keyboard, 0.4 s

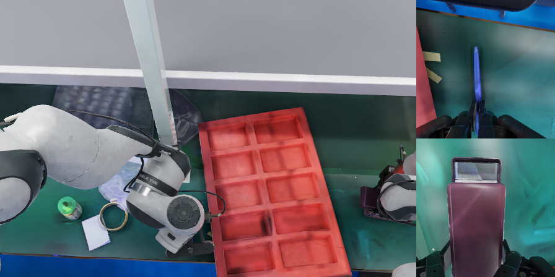R 479 1066 367, -8 100 2, -21 0 -98, 66. L -67 1113 320, -2 97 22, -99 0 -12, 8. Camera 1130, -1 88 47, 100 1 0

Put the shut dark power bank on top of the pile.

R> d22 f6 s5 x21 L> r3 z21
